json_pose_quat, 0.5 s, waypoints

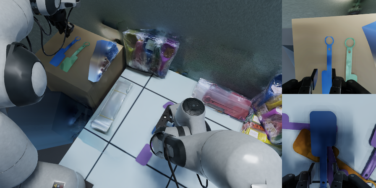R 390 -71 36, 0 0 -100, 100 -8 0, 38. L 559 588 250, 5 13 -99, -8 -99 -14, 32. Camera 84 -38 954, 43 20 -88, 43 -90 0
{"right": {"position": [0.390, -0.071, 0.036], "rotation": [0.000, -0.735, -0.678, -0.002], "gripper": 0.038}, "left": {"position": [0.559, 0.588, 0.250], "rotation": [0.067, -0.997, 0.042, -0.022], "gripper": 0.032}}

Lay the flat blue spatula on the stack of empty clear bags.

{"right": {"position": [0.389, -0.072, 0.029], "rotation": [0.002, -0.737, -0.676, 0.000]}, "left": {"position": [0.559, 0.587, 0.251], "rotation": [0.067, -0.997, 0.041, -0.023]}}
